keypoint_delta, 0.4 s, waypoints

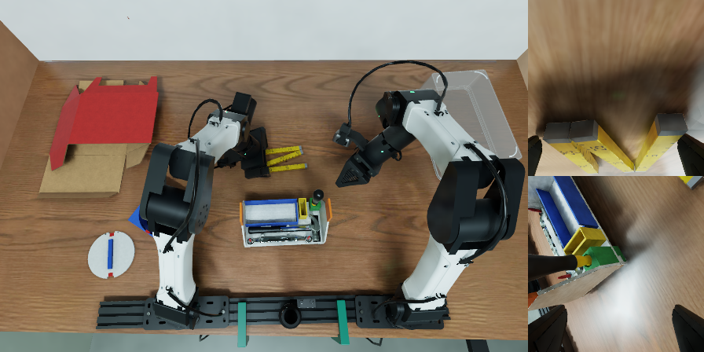R 187 711 280, -58 76 -29, 45 59 67, 70. L -9 806 369, 44 90 3, -8 0 100, 92. Camera 820, -2 93 37, 100 2 0

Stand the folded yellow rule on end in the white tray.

R500500500498497497502503503 L499500502504500459498500539
